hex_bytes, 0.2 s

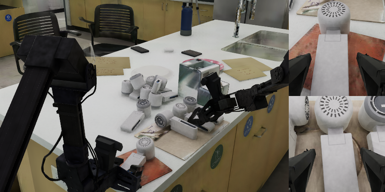R 183 540 978, -56 58 59, 69 -7 72, 62. L -37 543 708, 48 22 85, 87 3 -49, 62. Camera 577, 0 42 91, 100 0 0

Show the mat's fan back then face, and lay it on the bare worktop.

7F48028058008008000017D37FE7E67BB7D77ED000
